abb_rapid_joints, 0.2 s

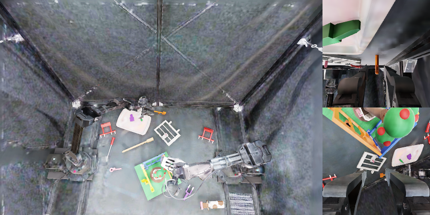R joints 17 0 -6 -24 87 -56, -17 -74 280, 35 23 -91, 26 91 33, 30. L joints 57 36 7 94 -47 -57, 363 33 42, -1 -86 -51, 100 -1 0, 29. Camera -197 -1 1249, 44 -2 -90, 2 -100 3
T_ROB_R: MoveAbsJ [16.6,0.2,-5.9,-24.2,87.0,-56.1], vmax, fine, tool0;
T_ROB_R: g_MoveTo 30.1;
T_ROB_L: MoveAbsJ [57.3,35.8,7.4,94.0,-46.5,-56.9], vmax, fine, tool0;
T_ROB_L: g_MoveTo 28.8;

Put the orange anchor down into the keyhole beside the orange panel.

T_ROB_R: MoveAbsJ [16.6,0.2,-5.8,-24.2,87.0,-56.1], vmax, fine, tool0;
T_ROB_R: g_MoveTo 31.2;
T_ROB_L: MoveAbsJ [56.9,36.4,6.2,93.1,-47.0,-57.5], vmax, fine, tool0;
T_ROB_L: g_MoveTo 29.3;
